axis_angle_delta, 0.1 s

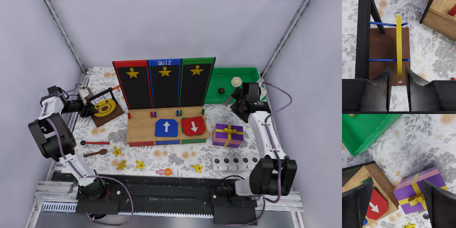R 368 -308 189, 61 -13 -78, -53 -80 -29, 85. L 388 387 115, 49 -68 -54, -81 -59 0, 22. Camera -148 -20 999, 51 1 -86, 4 -100 1

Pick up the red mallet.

right position: 0.0 0.0 0.0; rotation: -0.56 -0.82 -0.13 0.1
left position: -0.8 1.1 1.0; rotation: 0.82 0.58 0.00 6.1; gripper: 2.2
